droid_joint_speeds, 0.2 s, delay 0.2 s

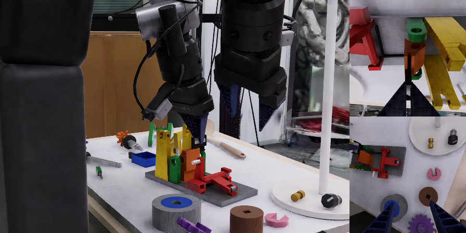R joints 6 -86 23 -136 -62 37 -63, 250 -227 203, 33 42 -84, 39 -87 -28, 55. L joints -84 23 -106 -102 49 68 142, 306 26 101, 25 6 -97, -22 98 0, 8. Camera -261 -909 385, 47 86 -21, 88 -48 0

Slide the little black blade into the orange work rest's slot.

[0.00, 0.00, 0.00, 0.00, 0.00, 0.00, 0.00, 0.46, 0.01, -0.03, 0.00, -0.02, -0.02, 0.03, -0.04, 1.00]
